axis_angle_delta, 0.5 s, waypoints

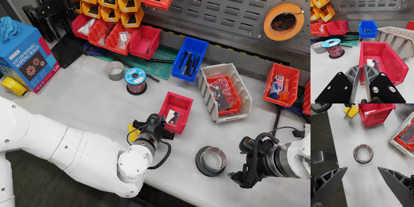R 419 -229 151, 11 30 -95, 94 -34 1, 82. L 525 58 95, 87 -2 -48, -2 -100 0, 2. Camera 193 -34 772, 48 16 -86, 32 -95 0

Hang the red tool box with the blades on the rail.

right position: 0.0 0.0 0.0; gripper: 8.3
left position: 11.3 13.4 6.6; rotation: 0.00 0.11 -0.99 12.8; gripper: 0.0
